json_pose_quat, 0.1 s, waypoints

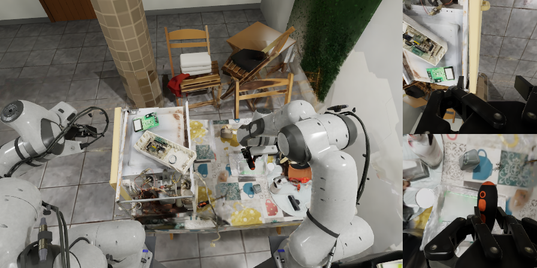R 482 -227 147, -24 5 -97, -15 98 9, 34. L 387 514 526, 36 -8 -93, -14 98 -14, 89. Camera -137 34 1319, 56 1 -83, 0 -100 -1
{"right": {"position": [0.482, -0.227, 0.147], "rotation": [0.117, 0.081, -0.989, -0.034], "gripper": 0.034}, "left": {"position": [0.387, 0.514, 0.526], "rotation": [0.178, -0.084, 0.979, -0.058], "gripper": 0.089}}

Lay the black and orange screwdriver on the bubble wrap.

{"right": {"position": [0.482, -0.227, 0.077], "rotation": [0.111, 0.078, -0.990, -0.040], "gripper": 0.001}, "left": {"position": [0.387, 0.514, 0.525]}}
